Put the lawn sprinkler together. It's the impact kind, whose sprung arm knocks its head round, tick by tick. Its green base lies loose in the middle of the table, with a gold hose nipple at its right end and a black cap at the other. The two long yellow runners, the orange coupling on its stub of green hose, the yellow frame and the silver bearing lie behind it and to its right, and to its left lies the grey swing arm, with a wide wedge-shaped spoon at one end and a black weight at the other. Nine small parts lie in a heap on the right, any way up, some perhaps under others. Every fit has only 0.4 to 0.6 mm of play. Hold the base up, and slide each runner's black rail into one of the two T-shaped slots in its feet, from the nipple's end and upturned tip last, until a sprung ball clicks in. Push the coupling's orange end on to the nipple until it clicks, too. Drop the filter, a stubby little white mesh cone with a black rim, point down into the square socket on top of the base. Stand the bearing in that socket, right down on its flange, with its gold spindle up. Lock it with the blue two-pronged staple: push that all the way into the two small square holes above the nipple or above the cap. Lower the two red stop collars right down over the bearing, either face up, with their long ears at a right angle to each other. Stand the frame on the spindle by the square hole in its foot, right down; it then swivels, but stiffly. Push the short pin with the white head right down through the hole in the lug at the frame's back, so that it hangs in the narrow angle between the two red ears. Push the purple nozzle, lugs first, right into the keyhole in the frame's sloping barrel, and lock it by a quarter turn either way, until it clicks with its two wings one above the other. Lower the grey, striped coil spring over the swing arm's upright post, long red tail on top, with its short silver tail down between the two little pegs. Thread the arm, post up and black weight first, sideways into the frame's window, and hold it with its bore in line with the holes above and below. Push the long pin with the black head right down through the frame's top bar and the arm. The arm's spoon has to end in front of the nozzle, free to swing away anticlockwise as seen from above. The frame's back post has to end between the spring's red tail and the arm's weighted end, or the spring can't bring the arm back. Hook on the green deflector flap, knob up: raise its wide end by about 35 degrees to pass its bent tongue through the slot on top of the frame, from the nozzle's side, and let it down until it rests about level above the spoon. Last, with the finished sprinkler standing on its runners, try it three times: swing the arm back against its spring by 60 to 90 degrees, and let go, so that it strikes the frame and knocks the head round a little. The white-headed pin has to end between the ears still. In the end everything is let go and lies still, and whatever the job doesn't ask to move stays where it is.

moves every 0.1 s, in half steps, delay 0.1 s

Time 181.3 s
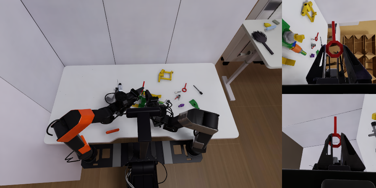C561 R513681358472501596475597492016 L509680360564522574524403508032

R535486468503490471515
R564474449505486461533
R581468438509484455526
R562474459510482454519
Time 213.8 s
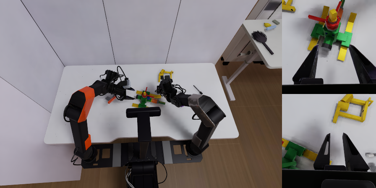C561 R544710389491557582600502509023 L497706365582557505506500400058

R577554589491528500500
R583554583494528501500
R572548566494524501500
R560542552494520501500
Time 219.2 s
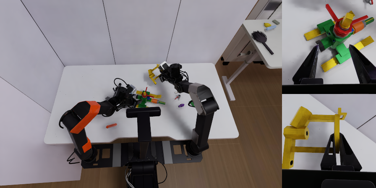C561 R539701410460546579579473555009 L504711362563557553572484433058

R447440462533454485492 L525492478495462469500
R449448457536456486492 L518488473495464464500
R452456455536458486492 L516484469494466462500
R457466450536458486492 L509484469495468460500
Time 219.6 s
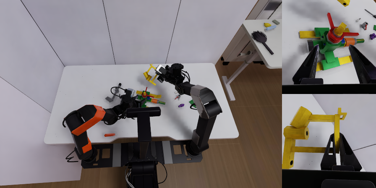C561 R529690404440533573554451568009 L508707360557544570582462457058

R457470448537458485492 L508482467495472460500
R462472448540460486492 L509486473494474458500
R463472445541462488492 L514488479493474456500
R465474441542464490492 L528496493493474456500
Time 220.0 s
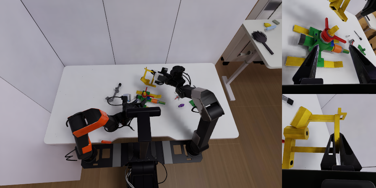C561 R521684394423522560528427563009 L509703356551529581573436476058

R469476439542464490492 L540504500493476456500
R472478436545466491492 L537510501494482462500
R476476436546466492492 L531506500498488470500
R479478432546466494492 L515504499498492483500
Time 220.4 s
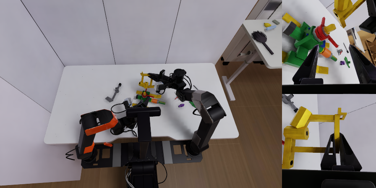C561 R516678383411511545509409540009 L514703356545520587556417490058

R481482433546468494492 L508502498499498494500
R485486436545472495492 L503498496
R488492437543474496492 L501496497
R492510459526484498492 L501496497
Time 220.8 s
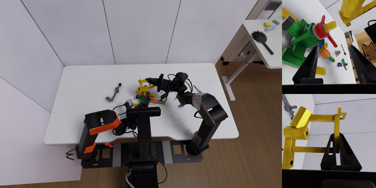C561 R513674370404502527500400509009 L515704356544518588552415492058

R494526480509492500492
R496526493
R495520498
R496514500
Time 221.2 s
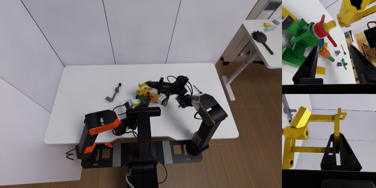C561 R512676366402500522500400500009 L516704356544518588552415492058

R497508499
R497508499
R497508499
R497506499
R497504499
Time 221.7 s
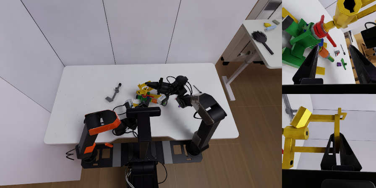C561 R512677367402500522500400501009 L516704356544518588552415492058

hold
hold
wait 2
R503500501
hold
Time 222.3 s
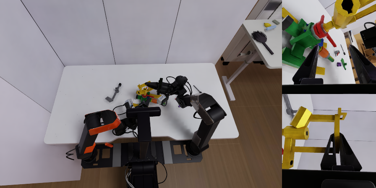C561 R512677366402501521500400501009 L516704356544518588552415492058

R504502503
R504506503
R503508501
R503510501
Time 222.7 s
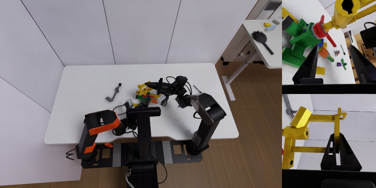C561 R512677366402500521500400500009 L516704356544518588552415492058

R501510502
R501510502
R501508502
R504504503
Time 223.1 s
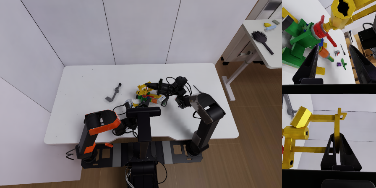C561 R512679366402500521500400500009 L516704356544518588552415492058

hold
hold
R500504500500500500505
R497506499
R497510499
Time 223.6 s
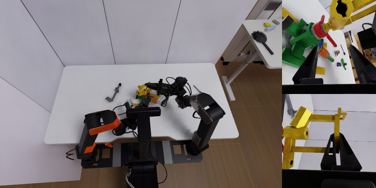C561 R512679366402500521500400500009 L516704356544518588552415492058

R500514500
R500514500
R501514502
R501512502
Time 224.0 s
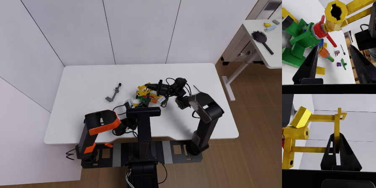C561 R512681366402500521500400500009 L516704356544518588552415492058

R501510502
R500506500
hold
hold
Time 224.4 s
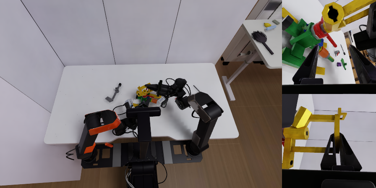C561 R512682366402500521500400499009 L516704356544518588552415492058

hold
hold
R500502500500500500514
R500502500500500500514
R500502500500500500510
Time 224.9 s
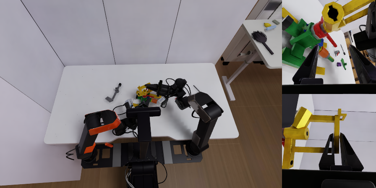C561 R512682366402500521500400499016 L516704356544518588552415492058

hold
hold
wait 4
R515498499
R531498495
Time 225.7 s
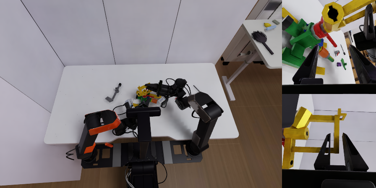C561 R512682366402500521500400499022 L516704356544518588552415492058

R549498495497504499500
R561496496497506499500
R559500515483516493500
R553508533471528488500
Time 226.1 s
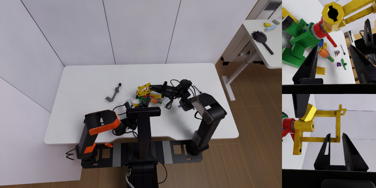C561 R520684365403502522498400503022 L516704356544518588552415492058

R545510544466534486500
R540512547465534484500
R526530556463532481500
R516542562462532479500
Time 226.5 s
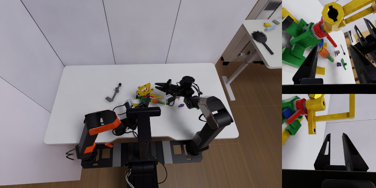C561 R528690373411522539490405531022 L516704356544518588552415492058

R514552558463530476500
R518562552461530473500
R522562538462528470500
R524560530464526469500
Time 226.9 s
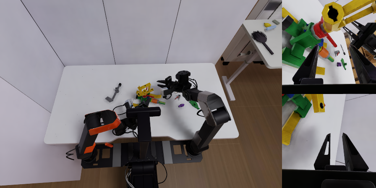C561 R533700383428549549484419557022 L516704356544518588552415492058

R531556518465524466500
R534554510464524465500
R542546499466522464500
R545542491468520460500
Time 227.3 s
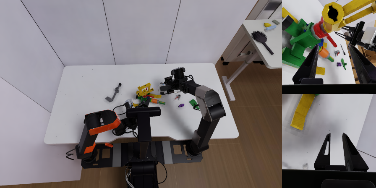C561 R541712386452576544479441578022 L516704356544518588552415492058

R551534481469518457500
R553526475469516457500
R556514474471514456500
R556508474470512455500
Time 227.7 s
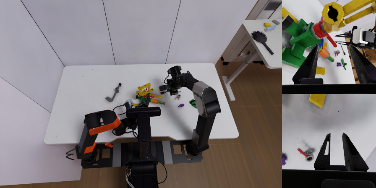C561 R553718381484594530476467591022 L516704356544518588552415492058

R550506492472508454500
R543508514472506454500
R533514521476504463500
R525520519480502470500
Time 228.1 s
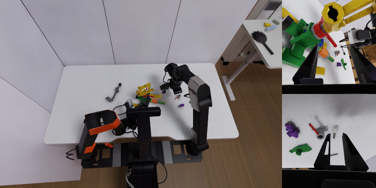C561 R565717379516598513476491597022 L516704356544518588552415492058

R513516512487502484500
R500510509495500496500
R497506504
hold
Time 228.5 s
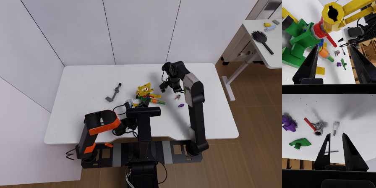C561 R567719380525597505476501597022 L516704356544518588552415492058

hold
R503514501
R508530503501500502500
R513540500
R514538497
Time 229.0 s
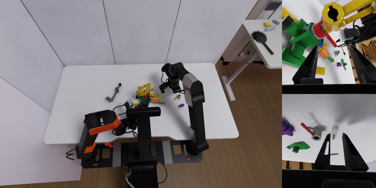C561 R567724381525597506476501597022 L516704356544518588552415492058

R513524498
R511516499
R506506499
R504500500
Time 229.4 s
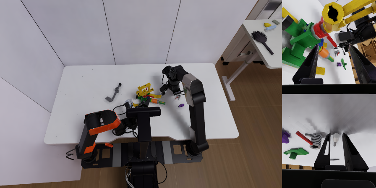C561 R569729381525597505476501597022 L516704356544518588552415492058

R504500498
hold
R504500500498500501478
R504500500498500501478
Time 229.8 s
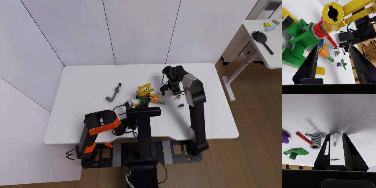C561 R569729381525597506476501597016 L516704356544518588552415492058

R503498501501502502490
R500498500501500502491
R500500500500500500491
R499500498500500500491
R500482500
R500464500
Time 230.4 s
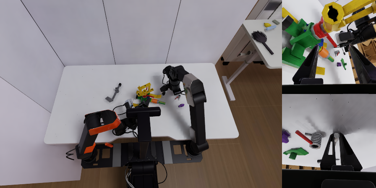C561 R569728381525597505476501597010 L516704356544518588552415492058

R497452504
R498452505
R498470505
R498488505
